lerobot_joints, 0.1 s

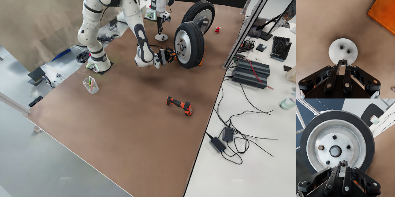R joints 28 29 -10 -137 153 101 -118, 580 -207 146, 68 73 0, 45 -42 -79, 20. L joints -48 10 -11 -141 3 150 -102, 255 119 73, -1 0 -100, 67 -74 -1, 20. Camera 853 -1130 863, -29 48 -83, 87 50 -2
{"right_j1.pos": 27.8, "right_j2.pos": 29.0, "right_j3.pos": -9.8, "right_j4.pos": -136.5, "right_j5.pos": 152.7, "right_j6.pos": 100.6, "right_j7.pos": -117.6, "right_grip.pos": 23, "left_j1.pos": -48.0, "left_j2.pos": 10.4, "left_j3.pos": -11.0, "left_j4.pos": -140.8, "left_j5.pos": 3.1, "left_j6.pos": 149.7, "left_j7.pos": -102.1, "left_grip.pos": 23}

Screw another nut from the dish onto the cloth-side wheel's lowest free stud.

{"right_j1.pos": 21.0, "right_j2.pos": 29.0, "right_j3.pos": -3.3, "right_j4.pos": -135.8, "right_j5.pos": 151.0, "right_j6.pos": 102.2, "right_j7.pos": -79.3, "right_grip.pos": 0, "left_j1.pos": -48.0, "left_j2.pos": 10.4, "left_j3.pos": -11.0, "left_j4.pos": -140.8, "left_j5.pos": 3.1, "left_j6.pos": 149.7, "left_j7.pos": -102.1, "left_grip.pos": 0}
